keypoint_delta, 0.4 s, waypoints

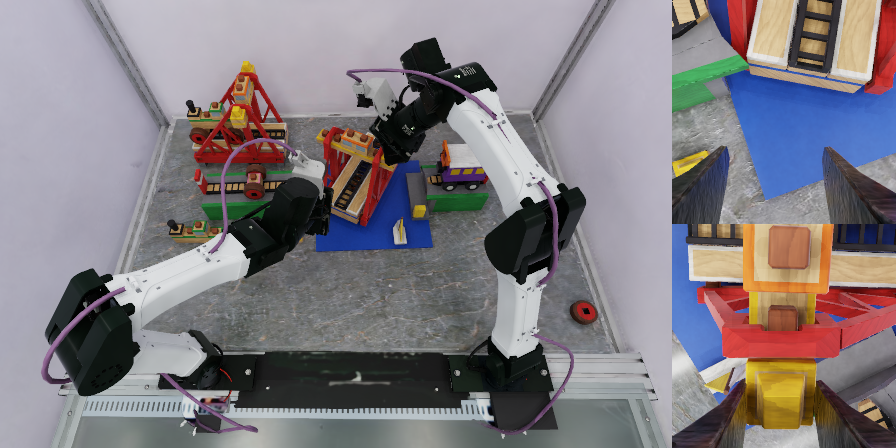R 96 620 518, -50 82 26, 46 0 89, 31. L -64 693 428, 29 51 81, 95 -4 -31, 44. Camera 850, -3 87 49, 100 3 0

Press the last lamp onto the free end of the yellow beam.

R500500500506500512494500488 L483552487450499526453498495
